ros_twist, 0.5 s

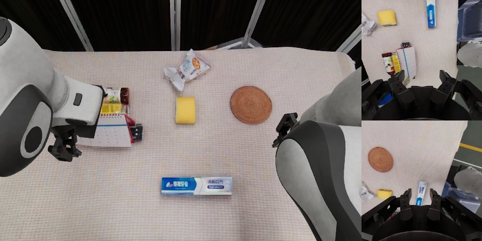R 322 -212 294, -5 7 -100, -96 -26 3, 47. L 329 245 309, -1 2 -100, -100 2 1, 85. Camera 168 9 853, 36 3 -93, 9 -100 1

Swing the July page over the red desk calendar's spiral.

right_twist: {linear: {x: 0.047, y: 0.193, z: -0.077}, angular: {x: 0.49, y: -0.16, z: 1.35}}
right_gripper: {position: 0.040}
left_twist: {linear: {x: 0.000, y: 0.000, z: 0.000}, angular: {x: 0.00, y: 0.00, z: 0.00}}
left_gripper: {position: 0.085}
